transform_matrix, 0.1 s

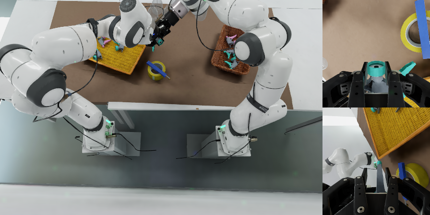R 437 84 207, -54 69 -48, 25 -41 -88, 41. L 406 47 209, 25 -34 -91, -54 73 -42, 31. Camera -278 19 1054, 33 1 -94, 3 -100 0
right matrix: 0.806 0.253 -0.536 0.437 0.591 -0.411 0.695 0.084 -0.044 -0.876 -0.480 0.207; gripper: 0.041
left matrix: -0.803 -0.542 0.248 0.406 -0.596 0.728 -0.339 0.047 0.004 -0.420 -0.907 0.209; gripper: 0.031

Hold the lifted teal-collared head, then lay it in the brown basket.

right matrix: 0.801 0.286 -0.527 0.432 0.599 -0.416 0.685 0.074 -0.023 -0.864 -0.504 0.200; gripper: 0.036
left gripper: 0.000
